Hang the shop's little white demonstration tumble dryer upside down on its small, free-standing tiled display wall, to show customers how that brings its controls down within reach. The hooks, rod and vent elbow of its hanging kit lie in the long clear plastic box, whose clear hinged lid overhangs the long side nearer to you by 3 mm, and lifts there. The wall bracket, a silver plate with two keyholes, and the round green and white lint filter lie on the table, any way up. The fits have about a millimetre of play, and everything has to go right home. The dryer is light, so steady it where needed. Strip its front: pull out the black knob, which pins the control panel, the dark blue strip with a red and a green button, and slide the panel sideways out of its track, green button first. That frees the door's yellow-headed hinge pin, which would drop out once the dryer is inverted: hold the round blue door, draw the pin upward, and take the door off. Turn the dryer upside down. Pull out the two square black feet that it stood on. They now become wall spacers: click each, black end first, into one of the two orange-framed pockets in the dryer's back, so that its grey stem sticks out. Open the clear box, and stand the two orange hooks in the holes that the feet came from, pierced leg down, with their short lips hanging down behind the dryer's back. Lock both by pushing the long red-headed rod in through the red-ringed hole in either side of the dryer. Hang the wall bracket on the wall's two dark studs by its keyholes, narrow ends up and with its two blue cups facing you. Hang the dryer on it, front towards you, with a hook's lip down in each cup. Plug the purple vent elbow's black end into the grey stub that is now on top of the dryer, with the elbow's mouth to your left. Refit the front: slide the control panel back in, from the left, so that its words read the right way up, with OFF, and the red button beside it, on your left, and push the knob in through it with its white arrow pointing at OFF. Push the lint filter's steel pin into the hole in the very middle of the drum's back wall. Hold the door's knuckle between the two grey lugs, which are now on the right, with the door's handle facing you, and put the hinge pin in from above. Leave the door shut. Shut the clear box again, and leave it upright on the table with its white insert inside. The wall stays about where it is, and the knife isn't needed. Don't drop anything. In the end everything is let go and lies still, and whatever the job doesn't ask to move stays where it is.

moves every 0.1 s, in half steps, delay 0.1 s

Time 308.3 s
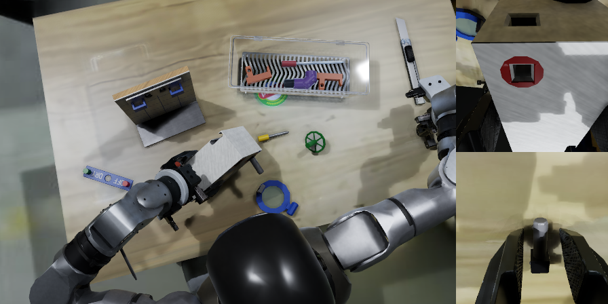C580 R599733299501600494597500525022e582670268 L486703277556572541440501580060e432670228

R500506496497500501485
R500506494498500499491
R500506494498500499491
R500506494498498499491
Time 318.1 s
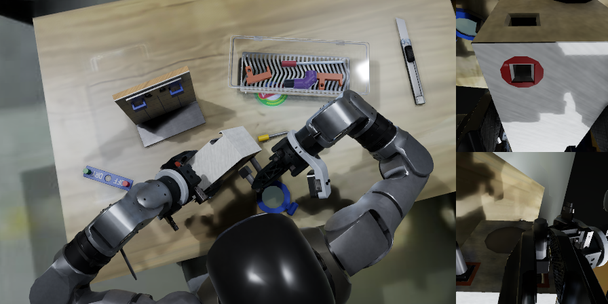C580 R505694267430547446464412470010e570687275 L486703277556572541440501580060e432670228

R496502505493496502491
hold
hold
hold
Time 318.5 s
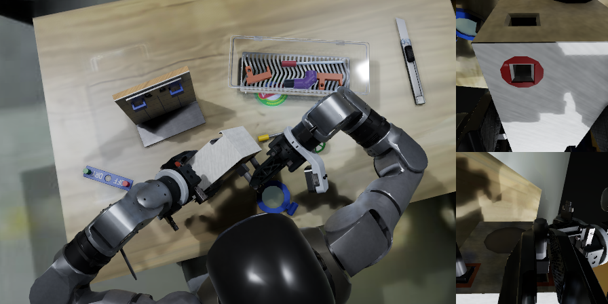C580 R505695268431544443465410473010e568688277 L486703277556572541440501580060e432670228

hold
R499500504
R497500507
R495500507
R496500505
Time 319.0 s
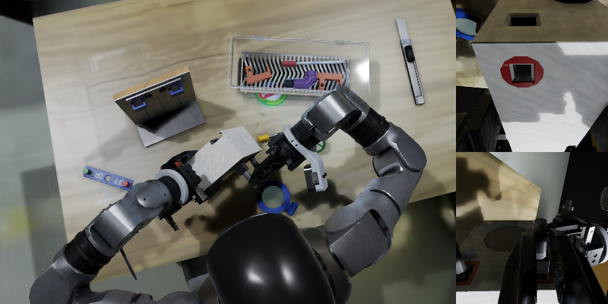C580 R504695269431544442465410473010e567688277 L486703277556572541440501580060e432670228

R497500503
R499500504
R495500507
R495500509
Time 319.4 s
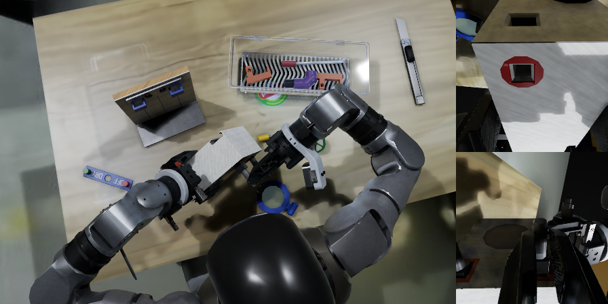C580 R504695269431544442465410473010e567688278 L486703277556572541440501580060e432670228

R491500512
R491500512
R489500511
R491498512 L505500498
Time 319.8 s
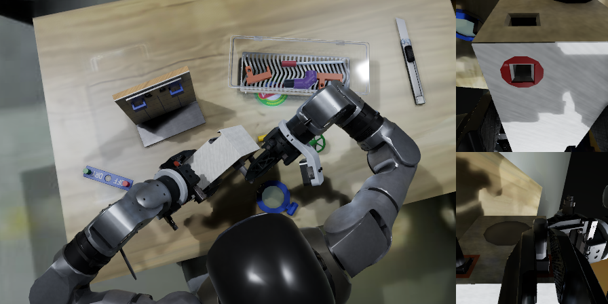C580 R503695271432544442466410472010e565688279 L486703277555572542439500580060e432669228

R491498512 L504500500
R491498512
R493500508
R496500505
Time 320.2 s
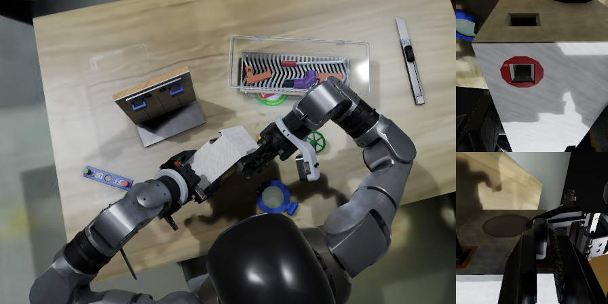C580 R501695273431544442465410472010e563688280 L486704277555573542439500580060e432669228

hold
L504500500
hold
hold
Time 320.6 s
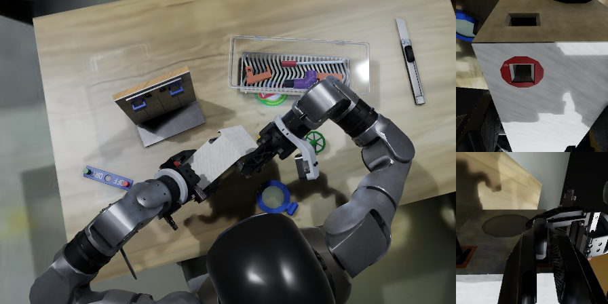C580 R501695273431544442466410473010e563688281 L486704278555573542439500579060e432670228

hold
R498498499500500500514
R498498499500500500512
R500498500500500500509
L494502500
L494502500
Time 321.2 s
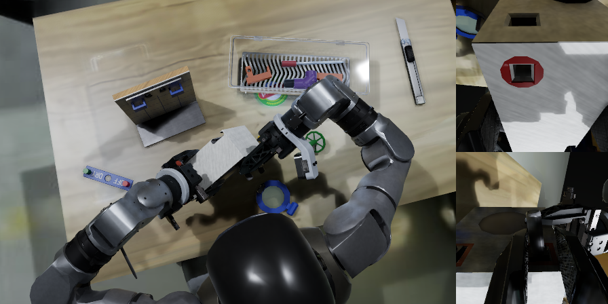C580 R501695273431544442466410473021e563688281 L487703277556572541440501580060e433670228

L496502500
L496502500
L496502500
L496502500
L496502500
L496502500
L496502500
L496502500
L496502500
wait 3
R507496505
R513490511
R517486517
R517484517
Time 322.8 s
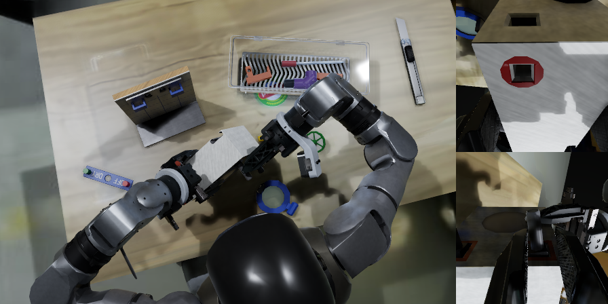C580 R502694274432544442465410473021e564686281 L487703277556572541440501580060e432670228

R519486518495504502500
R523486519493508502500
R525486520490510503500
R520492516493508502500
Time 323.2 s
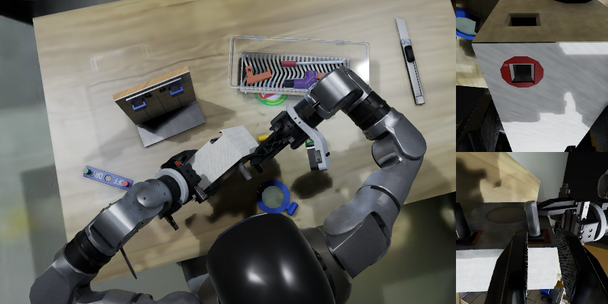C580 R506691277430543443465410475021e566683281 L486703277556572541440501580060e432670228

R515500510485516501500
R512510507477526500500
R514512507474534501500
R512512509476534502500
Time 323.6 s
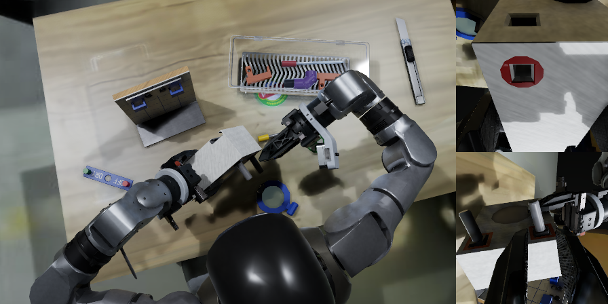C580 R509692278424536446463408490021e570683277 L486703277556572541440501580060e432670228

R512512509477534504500
R514514507475534504500
R517518506477534504500
R519520507477534504500
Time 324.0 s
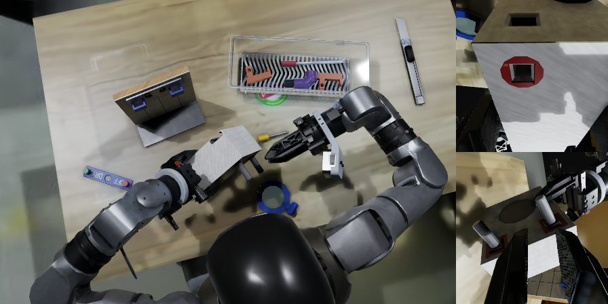C580 R512695279413526457465407514021e575687268 L486703277556572541440501580060e432670228

R518520504477532504500
R519522505477530504500
R516518504484522503500
R516520502485522501500 L498498499493494489490
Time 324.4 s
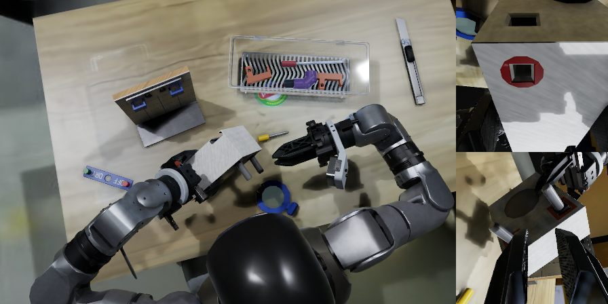C580 R515698279406518471473410534021e578690259 L486703277556572541440501580060e432670228

R516524502483522500500e500520455 L496496499488488481490
R517526500483522500500e498522454 L497492501485486477490
R515524499485520501500 L501486503488486476490
R515522499483520500500 L504488501488486476490
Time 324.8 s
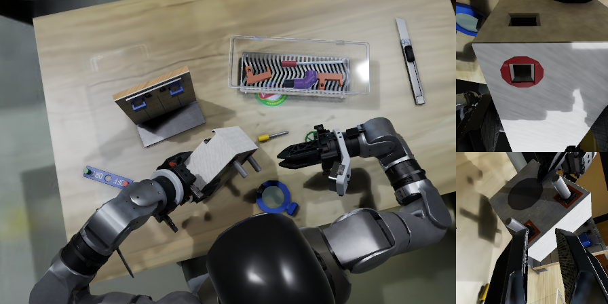C580 R518702279403514481479414546021e578693252 L485704277558571540435510575060e432670226

R511524500483518500500 L502490501487486478490
R511524500485516499500 L503488503491488479490
R509524499486516497500 L501488503492488482490
R507524498484516496500 L501488503492488482490
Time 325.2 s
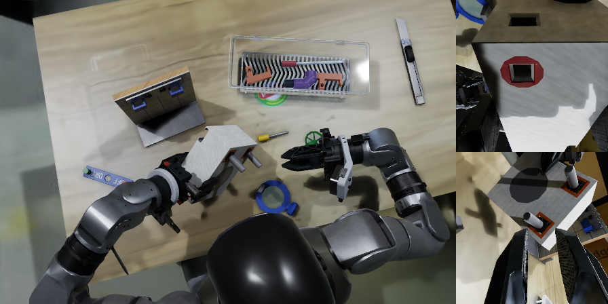C580 R519704279401511490486417555021e578695247 L484704277562568540431523569060e432671224

R505524498484514496500 L504488501492488482490
R505520498486512497500 L506488502492490482490
R506518496489510496500 L504488501491490484490
R504514495491508496500 L504488501494494487490
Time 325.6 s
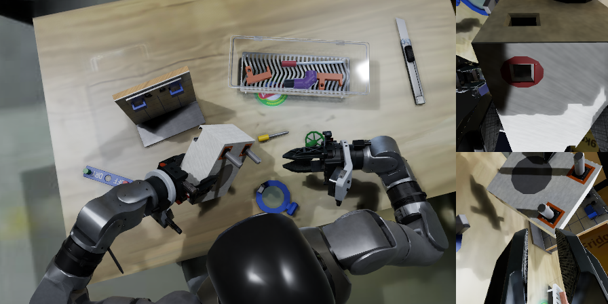C580 R520707280401510498490422562021e578696243 L484704277564565541428531562060e432671223

R501514496491508496500 L504488501494494487490
R501516496489510496500 L504490500492492486490
R501518496487512495500 L504490500491490484490
R501518496487512495500 L504490500491490484490
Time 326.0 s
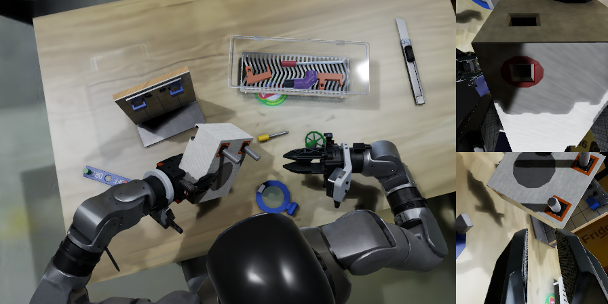C580 R521708280401511503493425566021e577696241 L483704277565564541427537557060e432671223

R501518496487512495500 L506490500491490484490
R502516494489508496500 L506488502493492485490
R500512494493504497500 L504490500487484478490
R500510494 L502490501480478473490
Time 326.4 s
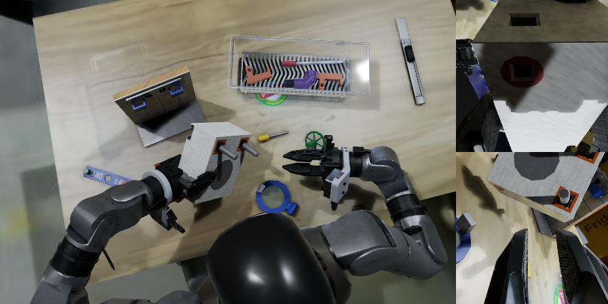C580 R521710280401512508497429571021e577696238 L483703278566562543426544550060e431672222

R500508494 L503490499475472469490
R500508494 L506488500474472467490
R500508494 L504490500472472466490
R500508494 L506488500470472465490
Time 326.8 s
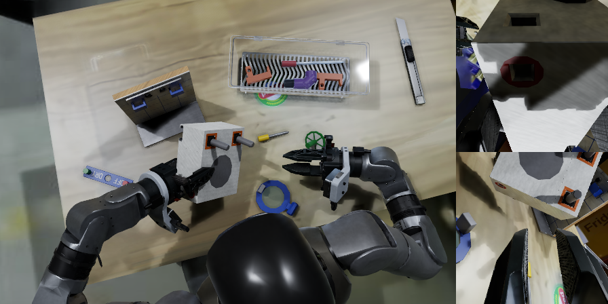C580 R521710280401512508497430571021e577696238 L482704278566559546426559531060e431672220

R500508494 L506488502470472467490
R500508494 L506490500467472468490
R502506494 L507490498478484474490
R501504496 L508490496489492483490
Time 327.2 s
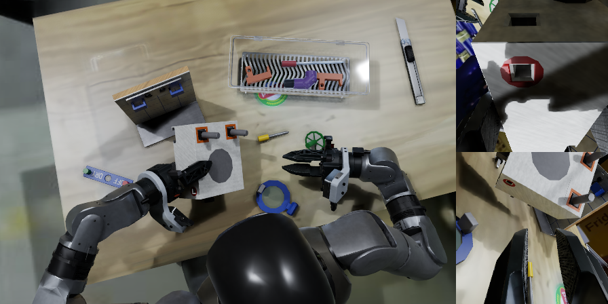C580 R521711280401513508496430571021e577696238 L482703278566558547431572507060e431672219

L510490497497500490490
L510490497498500493490
L512488496499502491490
L514488497499504491490
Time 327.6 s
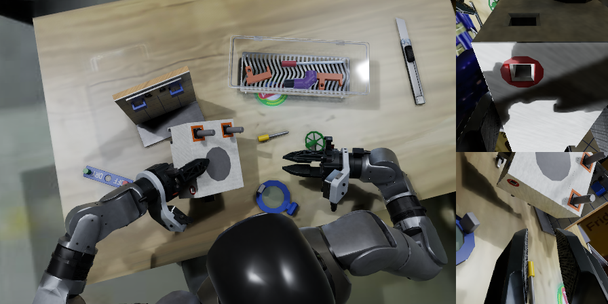C580 R521711280401513508496430572021e577696238 L481704279566558548433574502060e431672218

L514486497499504491490
L512488496499504491490
L512488496501504492490
L512488496501504492490
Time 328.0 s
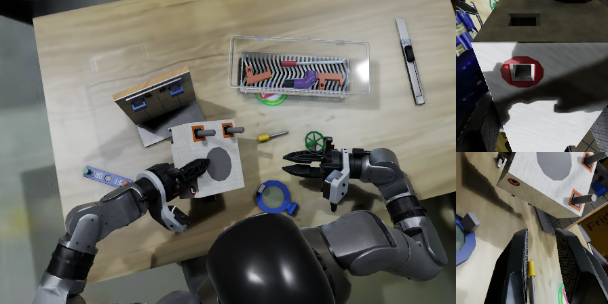C580 R521711279401513508496431572021e577696238 L481704279566558548433574502060e431672218

L512488496501504492490
L510488497500502494490
L510488497500502494490
L509490499489494485490
L509490499477484476490
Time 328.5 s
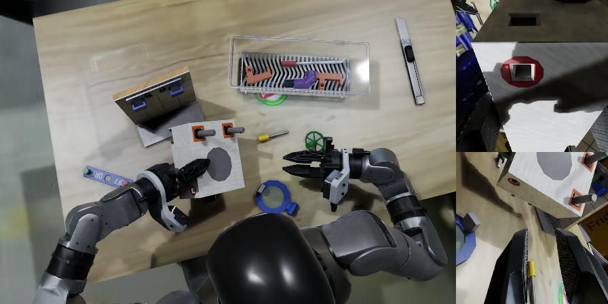C580 R521711279401514508496431572021e577696238 L481704279566558548433574502060e431672218

L509490499469478469490
L508488501467476468490
L506488500464478470490
L506490500464478470490
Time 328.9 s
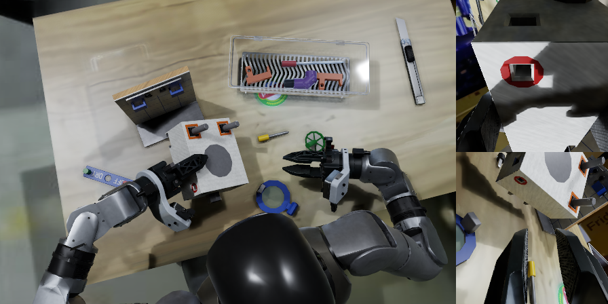C580 R521711279401514508496431572021e577696237 L481704279566559547443580480060e431672218

L508488501464480470490
L511488500464480470490
L511488500463482467490
L513488500463484467490
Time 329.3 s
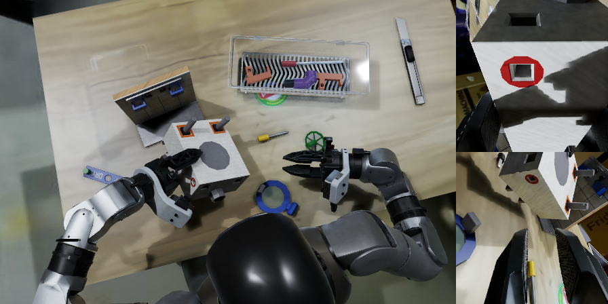C580 R521711279401513508496431572021e577696237 L480705279567560544459579455060e431672219

L512488502463486467490
L512486502463486467490e503516510
L510488502463486467490e505518510
L512486502465488468490
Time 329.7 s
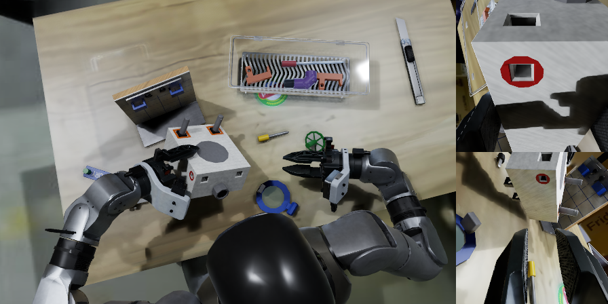C580 R521711279401513508496431572021e577696237 L480707279571561537476569432060e432673221

L508480507468488467490
L511482506466490466490
L511486506466490466490
L511486506466492466490
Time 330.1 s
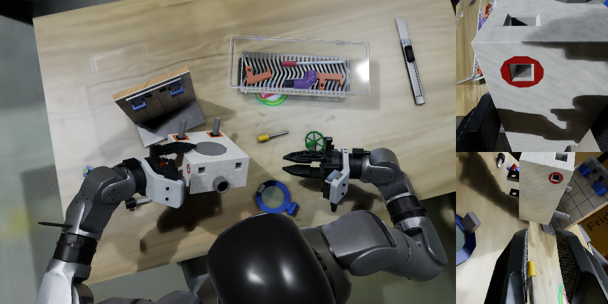C580 R521711279401513508496431572021e577696237 L480707280576557530492554416060e432676223

L509486505466492466490
L509484505467494464490
L508484507467494464490
L508484507468494465490
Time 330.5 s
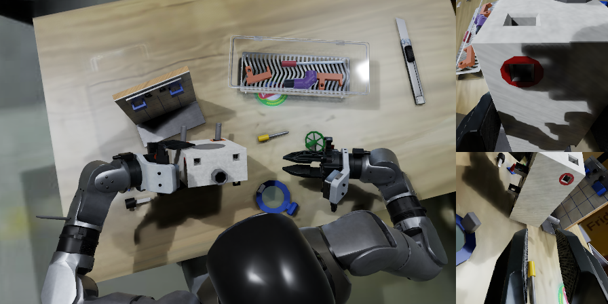C580 R521711279401513508496431572021e577696237 L480708280584550522504533406060e433679226

L507486509468494465490
L507486509469494463490e513528516
L507492509475496465490e516532515
L504494508481496470490
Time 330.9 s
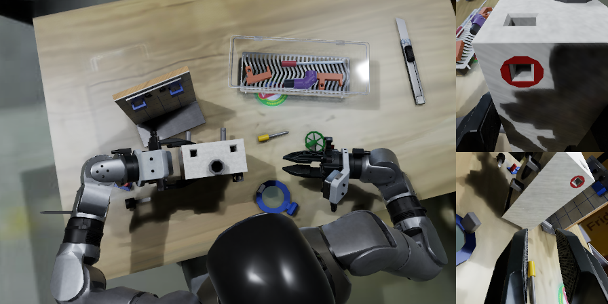C580 R521711279401513508496431572021e577696237 L481710280591539515512509401060e435682229

L502492511488496474490
L504496508494498481490
L504496506500500487490
L504496506505500491490
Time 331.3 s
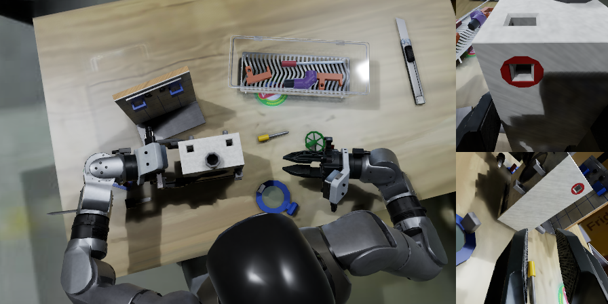C580 R521711279401513508496431572021e577696237 L481713281594532514516497401060e438686230

L507494505507502492490
L507494503507502492490
L506496502507502494490
L506494502507504494490
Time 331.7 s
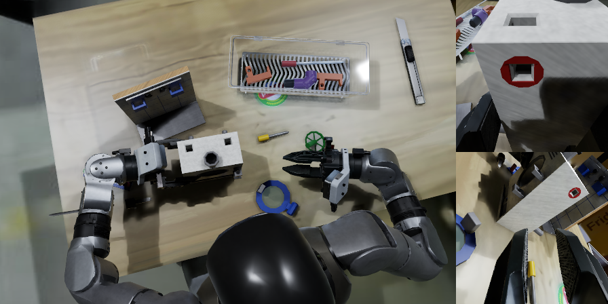C580 R521711279401513508496431572021e577696237 L481714282594530515517496401060e439688231

L506496502506502496490
L506500500506502496490
L506502500
L504506500
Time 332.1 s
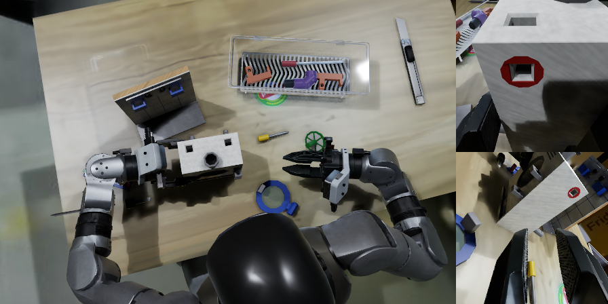C580 R521711279401513508496431572021e577696237 L481715282595529515516498401060e439688231

L504508500
L504508500e502498507
L504512500e502498507
L505516498
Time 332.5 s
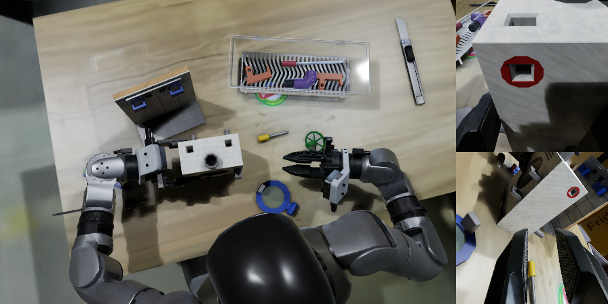C580 R521711279401513508496431572021e577696237 L481715282595527514515500401060e440689232

L505514498
L505514498
L504512500
L504512500
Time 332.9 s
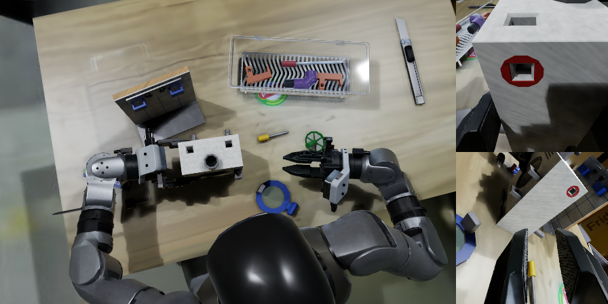C580 R521711279401513508496431572021e577696237 L481715282595527513514501401060e440689233

L504512500
L504512500
L504512500
L504512500
L504514500
L504514500
L504514500
L504512500
L504512500
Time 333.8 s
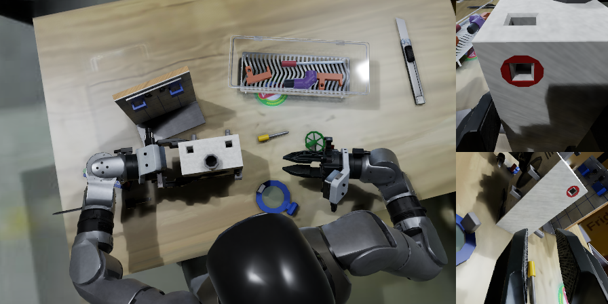C580 R521711279401513508496431572021e577696237 L481715282596526513513501401060e440689233

L504514500
L504512500497498501522
L504512500497498501522
L506510496496498499518
L505498498
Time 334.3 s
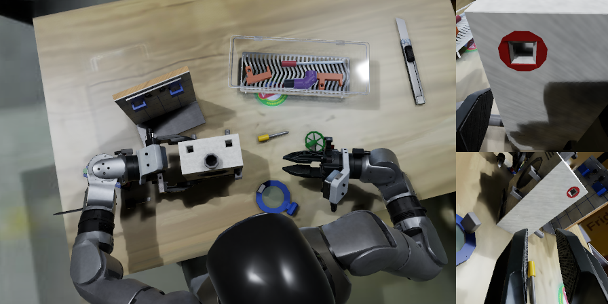C580 R521711279401513508496431572021e577696237 L481718282595529514516498401079e440689233

L505496498
L504494500
L504496500
L504494500
L504494500
L504494500
L504494500
L504494500
L504494500
L504494500
L504494500
L504494500
L504496500
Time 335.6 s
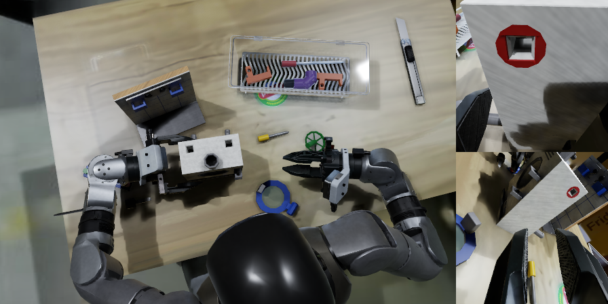C580 R521711279401513508496431572021e577696237 L481718282595528515516498401080e440689232

L504496500
L504496500
L504496500
R508498507496510492500 L496492499
R517496517495518485500 L491488496
R521494523494522481500 L484486496
R522494527497522480500 L482484497
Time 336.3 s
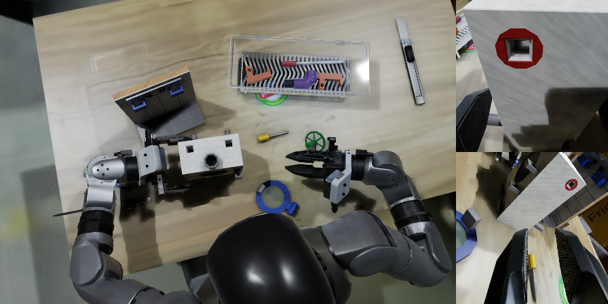C580 R523711280403519514498433574021e578694235 L480717281595528514516498401080e440689232

R523494530497524480500 L480482501
R524494528497522480500 L480480503
R526494529499524480500 L478480502
R528496528501524479500 L476480502
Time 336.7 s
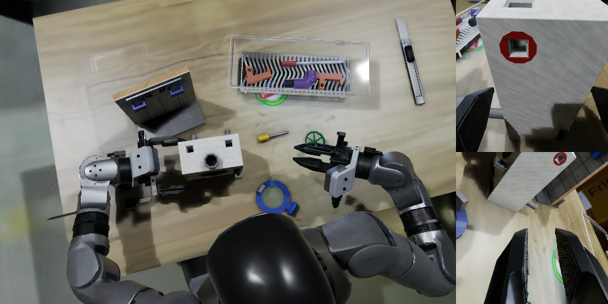C580 R526710285408530526500436576021e580690231 L477715280595527514515497401080e439688232

R528498528503524480500 L476482502
R529498526505524481500 L476482502
R531500526507524481500 L474480501
R531500525507524481500 L474480501
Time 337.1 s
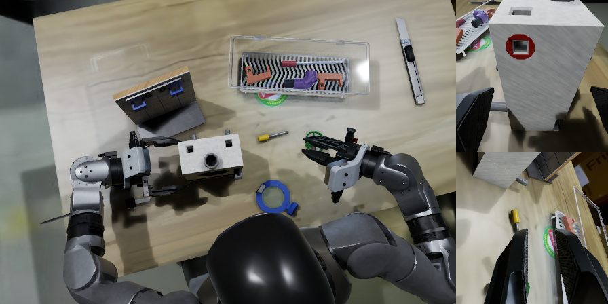C580 R531710289417540538504435576021e580687228 L474713280595527514515497401080e438687231

R531502525510524480500 L473480498504496500500
R532502523512524479500 L474480497504494500500e487478489
R532502523512524479500 L474480495504492500500e484476485
R534504523514524480500 L483486489501490496500
